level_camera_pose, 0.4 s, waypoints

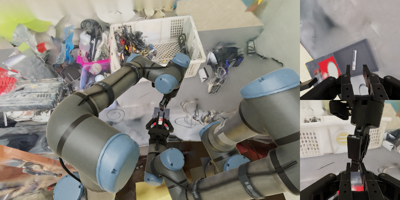R 39 819 291, 13 28 95, 99 -1 -13, 20. L 55 869 353, -21 93 -30, 49 37 79, 26. Camera 952, -2 91 42, 100 2 0
R510705323513528595599499487020 L514717338479593470549537579026

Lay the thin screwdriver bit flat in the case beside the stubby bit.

R510705323513527595599499486000 L506719350489598481507520598026
